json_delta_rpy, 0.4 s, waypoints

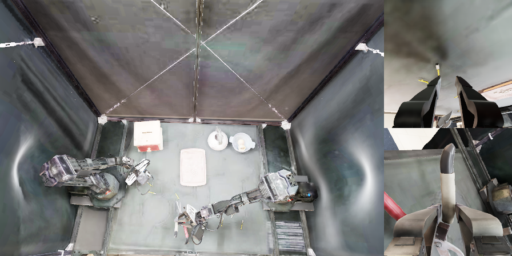R -167 72 102, -26 84 -48, 46 55 70, 19. L 51 252 37, -23 -47 -85, 79 -60 11, 20. Camera -215 21 1247, 44 -1 -90, 2 -100 2

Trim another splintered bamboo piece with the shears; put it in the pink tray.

{"right": {"position": {"x": 0.0, "y": -0.1, "z": -0.2}, "rotation": {"roll": 0.0, "pitch": 0.1, "yaw": 0.0}, "grip": 0.00}, "left": {"position": {"x": -12.7, "y": 6.6, "z": -18.7}, "rotation": {"roll": 4.9, "pitch": 4.0, "yaw": -0.1}, "grip": 0.33}}
